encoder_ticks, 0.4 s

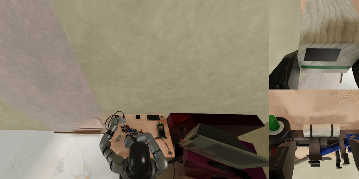R joints -103 7 111 5 -4 53 64, 253 57 59, 46 -19 -87, 38 93 0, 64. L joints -60 54 -42 15 28 23 -63, 403 213 111, 49 1 -87, -87 5 -49, 56. Camera -55 50 1145, 64 0 -77, 2 -100 2
871,2131,3307,2108,2007,2650,2774,64,1368,2664,1568,2220,2370,2313,1329,56

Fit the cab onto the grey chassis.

871,2130,3307,2108,2007,2650,2774,64,1469,2669,1715,2096,2277,2482,1393,15
